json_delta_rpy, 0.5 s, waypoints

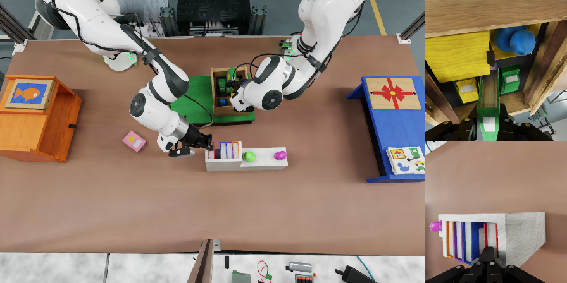R 601 8 226, 12 56 -82, 1 -82 -57, 0. L 278 115 193, -65 -29 -71, 10 -95 30, 25. Camera 853 32 1049, -32 -1 -95, 0 100 -1

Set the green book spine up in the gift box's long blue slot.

{"right": {"position": {"x": 4.1, "y": -0.9, "z": -4.8}, "rotation": {"roll": -1.3, "pitch": -0.3, "yaw": 0.4}}, "left": {"position": {"x": 2.4, "y": 1.6, "z": -2.7}, "rotation": {"roll": 1.2, "pitch": 0.0, "yaw": -0.5}, "grip": 0.00}}
